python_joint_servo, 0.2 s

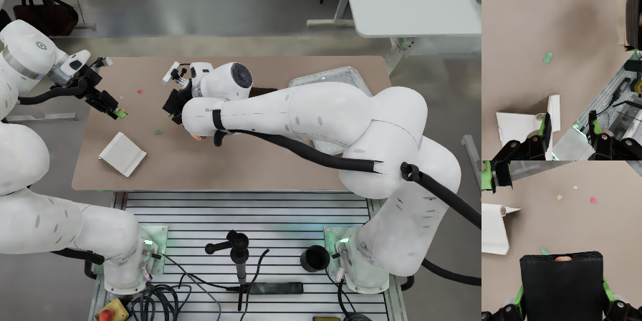R joints 60 19 0 -111 47 170 -51, 415 225 137, 24 65 -73, 94 -35 0, 83. L joints -8 -11 27 -131 -24 93 53, 374 411 153, -27 -58 -77, -35 -69 63, 50. Camera -164 10 971, 42 1 -91, 0 -100 -1
right.servo_j([1.045, 0.325, -0.004, -1.946, 0.815, 2.963, -0.896])
right.gripper.move(0.083)
left.servo_j([-0.137, -0.188, 0.471, -2.292, -0.411, 1.627, 0.927])
left.gripper.move(0.050)

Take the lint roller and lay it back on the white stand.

right.gripper.move(0.043)
left.servo_j([-0.157, -0.128, 0.472, -2.218, -0.500, 1.567, 0.890])
